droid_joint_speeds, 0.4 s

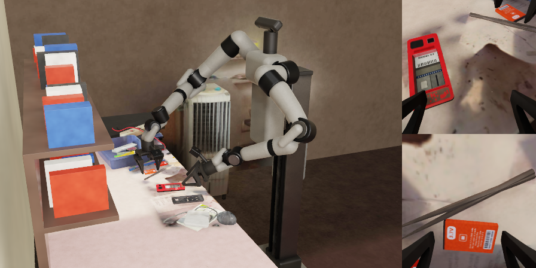R joints -43 17 -58 -69 -25 27 -68, 510 -59 13, -2 9 -100, 98 17 -1, 69. L joints 2 59 -44 -121 32 6 17, 394 103 23, 76 -41 -50, -49 -87 -3, 89. Camera 912 1700 830, -32 -88 -34, -94 34 0

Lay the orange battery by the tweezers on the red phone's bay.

[0.01, 0.00, 0.01, 0.01, 0.00, -0.03, 0.00, 0.52, 0.19, -0.04, 0.18, -0.06, -0.06, 0.01, -0.04, 0.01]
